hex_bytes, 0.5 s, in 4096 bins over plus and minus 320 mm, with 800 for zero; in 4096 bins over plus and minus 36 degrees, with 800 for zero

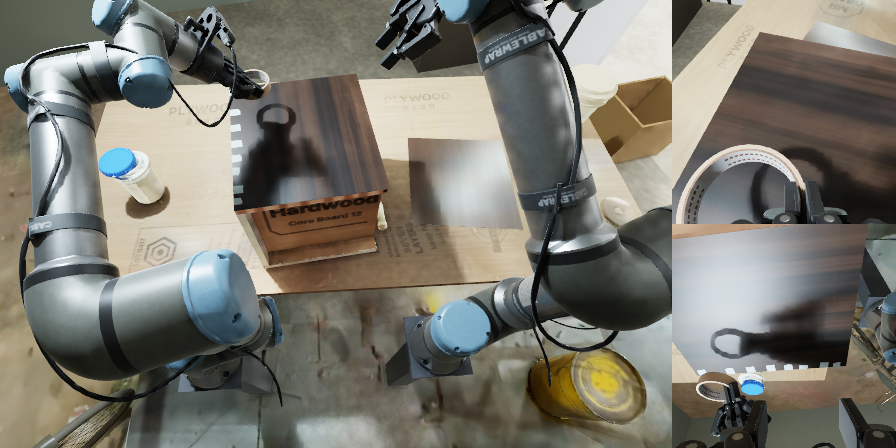R 86 396 556, -61 79 -7, 11 0 -99, 49. L -181 568 660, 59 75 29, 45 -1 -89, 8. Camera 1014, 0 88 48, 100 0 0

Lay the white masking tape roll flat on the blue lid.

8008008008008008006FA3C04E86B5A228045A7FEC
